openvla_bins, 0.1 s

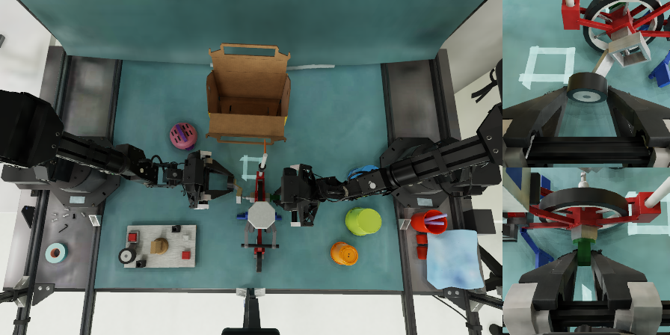R 76 82 731, -63 15 76, 2 -98 21, 11. L -66 42 755, 86 12 49, -1 98 -21, 38. Camera 784, 0 -21 -98

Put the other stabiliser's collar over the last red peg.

128 128 128 128 128 128 0 127 128 128 128 128 128 0
